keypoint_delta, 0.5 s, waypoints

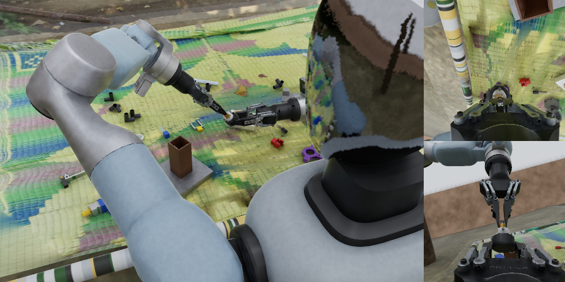R 55 684 865, -96 -2 -28, -28 25 93, 36. L 29 655 864, 71 70 5, -32 25 91, 11. Camera 883, 0 66 75, 100 0 0

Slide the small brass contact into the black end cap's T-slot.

R498500497492508530511490464 L497499504493505517506496482
